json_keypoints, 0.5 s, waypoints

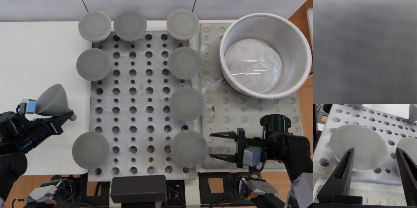R 143 -182 168, 11 97 -21, 95 -4 29, 56. L 254 278 99, 63 -53 -58, -10 -79 61, 33. Camera 126 -9 868, 20 -1 -98, -2 -100 1
{"right": {"points": [129.6, -299.1, 192.6, 106.4, -180.8, 156.5, 178.7, -184.1, 178.7]}, "left": {"points": [179.3, 341.0, 168.5, 251.8, 257.0, 115.5, 257.0, 298.6, 83.2]}}

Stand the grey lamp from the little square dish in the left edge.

{"right": {"points": [129.5, -299.1, 192.6, 105.8, -180.7, 156.4, 179.2, -184.1, 178.9]}, "left": {"points": [206.9, 305.2, 139.2, 267.9, 213.0, 91.5, 279.0, 227.1, 82.7]}}
